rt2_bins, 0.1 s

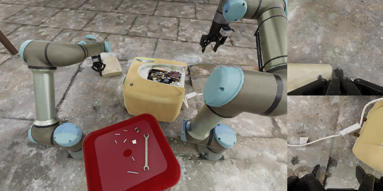R 451 -377 399, -1 0 -100, -17 99 0, 70. L 629 401 35, -36 -9 -93, -27 96 1, 0. Camera -271 1 888, 61 1 -79, 1 -100 -1

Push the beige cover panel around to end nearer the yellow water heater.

0 128 128 128 128 128 128 51 128 124 128 128 128 132 255
